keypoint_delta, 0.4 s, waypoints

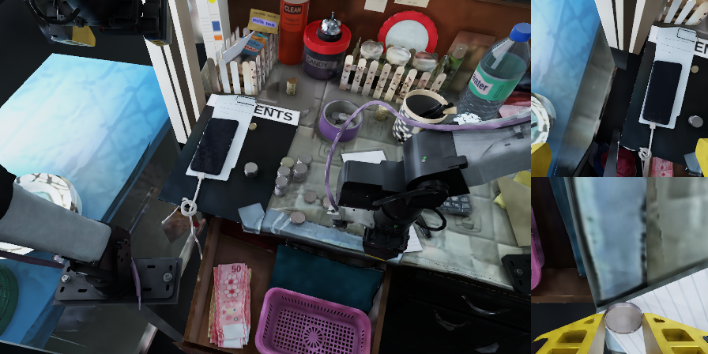R 213 572 241, 1 100 0, 34 0 94, 24. L -208 294 445, -3 89 45, 100 1 4, 94. Camera 598, 1 83 56, 100 -1 0

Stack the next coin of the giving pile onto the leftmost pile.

R494487502498501507504500495 L500500500
